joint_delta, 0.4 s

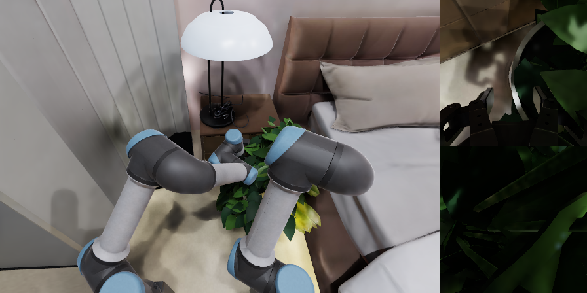R joints -213 -64 117 -146 -83 -9, 540 -404 245, 13 7 -99, -39 -91 -12, 42. L joints -224 -46 89 -148 -90 -22, 630 -169 242, 20 -18 -96, -39 -92 10, 51. Camera -105 -23 1187, 68 -3 -73, -4 -100 0

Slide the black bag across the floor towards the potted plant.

R499497500500500500499 L503497503499502499499
